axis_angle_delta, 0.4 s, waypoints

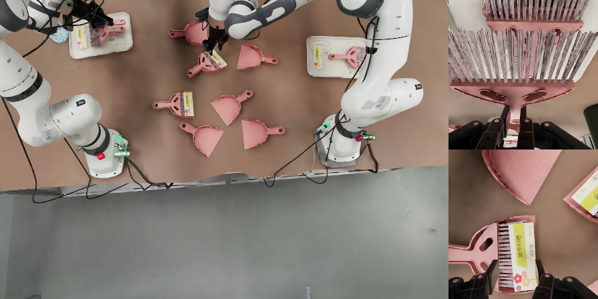R 406 10 66, -9 13 -99, 53 -83 -15, 51. L 564 490 110, 11 -63 -77, 99 15 2, 17. Camera -315 8 1161, 22 -1 -98, -7 -100 -1

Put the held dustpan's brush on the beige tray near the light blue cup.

right rotation: -0.08 -0.40 0.91 0.1; gripper: 5.1
left position: 1.8 3.1 -5.6; rotation: -0.46 0.59 -0.66 1.4; gripper: 0.0
